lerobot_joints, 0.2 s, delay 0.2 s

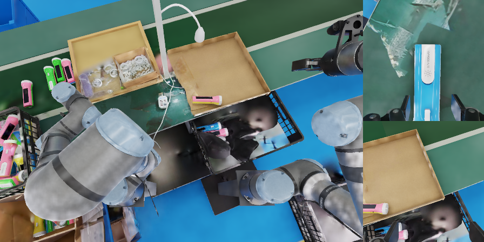R joints -73 -52 -111 -78 81 16, 368 -375 442, 49 -1 -87, -2 -100 -1, 88. L joints -42 -84 -139 -46 89 -94, 336 470 70, 3 1 -100, 62 78 3, 56. Camera -7 39 954, 35 1 -94, -1 -100 -1
{"right_j1.pos": -72.9, "right_j2.pos": -52.3, "right_j3.pos": -110.8, "right_j4.pos": -78.4, "right_j5.pos": 81.3, "right_j6.pos": 15.9, "right_grip.pos": 100, "left_j1.pos": -42.4, "left_j2.pos": -83.8, "left_j3.pos": -138.9, "left_j4.pos": -45.8, "left_j5.pos": 89.1, "left_j6.pos": -94.5, "left_grip.pos": 63}

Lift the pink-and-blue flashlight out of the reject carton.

{"right_j1.pos": -72.9, "right_j2.pos": -52.3, "right_j3.pos": -110.8, "right_j4.pos": -78.4, "right_j5.pos": 81.3, "right_j6.pos": 15.9, "right_grip.pos": 100, "left_j1.pos": -20.9, "left_j2.pos": -78.8, "left_j3.pos": -138.0, "left_j4.pos": -54.6, "left_j5.pos": 91.4, "left_j6.pos": -105.1, "left_grip.pos": 63}
